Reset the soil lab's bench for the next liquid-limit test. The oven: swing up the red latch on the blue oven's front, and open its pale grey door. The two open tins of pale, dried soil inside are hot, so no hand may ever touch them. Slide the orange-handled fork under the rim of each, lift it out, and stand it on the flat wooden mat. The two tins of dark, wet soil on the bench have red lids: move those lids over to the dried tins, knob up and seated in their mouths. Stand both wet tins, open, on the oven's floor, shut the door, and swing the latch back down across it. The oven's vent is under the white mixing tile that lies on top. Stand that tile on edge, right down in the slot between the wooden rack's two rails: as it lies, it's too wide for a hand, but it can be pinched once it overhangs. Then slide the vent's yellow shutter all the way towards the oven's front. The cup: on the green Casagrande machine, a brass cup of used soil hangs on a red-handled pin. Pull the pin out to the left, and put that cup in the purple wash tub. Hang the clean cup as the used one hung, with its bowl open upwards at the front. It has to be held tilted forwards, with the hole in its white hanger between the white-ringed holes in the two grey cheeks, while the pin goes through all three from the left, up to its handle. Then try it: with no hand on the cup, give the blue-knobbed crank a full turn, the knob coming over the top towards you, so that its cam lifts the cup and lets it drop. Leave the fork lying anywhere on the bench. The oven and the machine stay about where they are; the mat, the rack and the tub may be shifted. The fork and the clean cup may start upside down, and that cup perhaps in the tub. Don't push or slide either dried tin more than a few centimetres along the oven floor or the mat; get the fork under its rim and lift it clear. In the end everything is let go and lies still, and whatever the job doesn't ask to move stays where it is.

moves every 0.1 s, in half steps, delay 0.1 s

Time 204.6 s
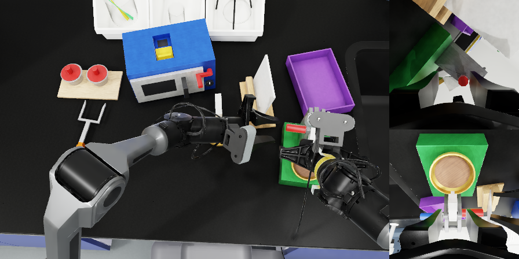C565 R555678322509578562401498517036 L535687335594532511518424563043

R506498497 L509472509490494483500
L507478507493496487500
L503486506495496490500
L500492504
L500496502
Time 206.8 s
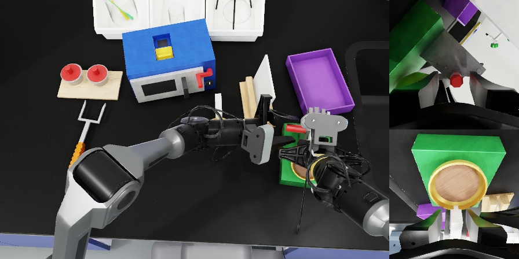C565 R557688326510578562401501515036 L546684334596525512511425566043

R499498508 L502496504
R499498508
R499498506
R498498504
hold
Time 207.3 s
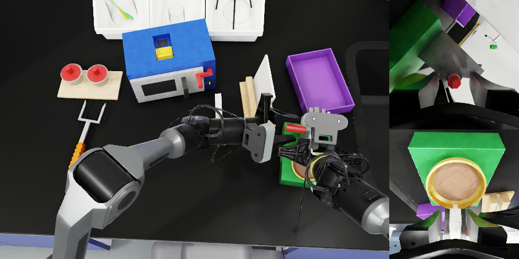C565 R556688327510578562401500517036 L546684334596525513510426566043

hold
hold
R500498500500500500471 L498498500500500500464
R500500500500500500471 L498498500500500500464
R500500500500500500484 L498498500500500500477
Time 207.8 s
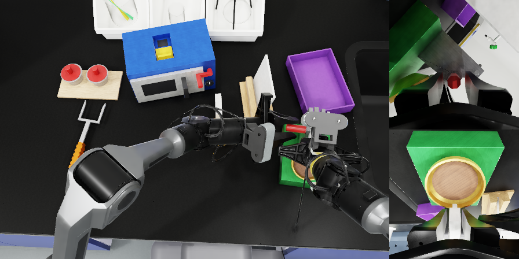C565 R556687327510577562401499517020 L546684334596525513510426566023

R500500500500500500492 L498498500500500500492
R500500500500500500492 L498498500500500500493
R500500500500500500492 L498500500500500500493
L496500502
L494500503
